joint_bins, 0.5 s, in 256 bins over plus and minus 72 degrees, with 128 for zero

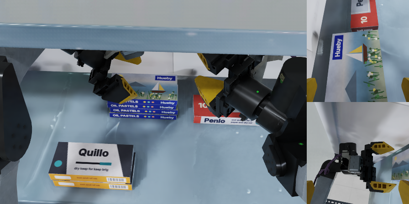R joints 11 62 38 27 -34 77, 333 -73 201, 71 70 4, 20 -15 -97, 93. L joints -7 115 110 -71 48 81, 408 57 101, 7 -76 -65, -99 1 -12, 92. Camera -112 -11 558, 70 4 -72, 5 -100 0

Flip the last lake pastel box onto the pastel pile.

128 128 128 128 128 128 255 135 117 97 164 160 132 255
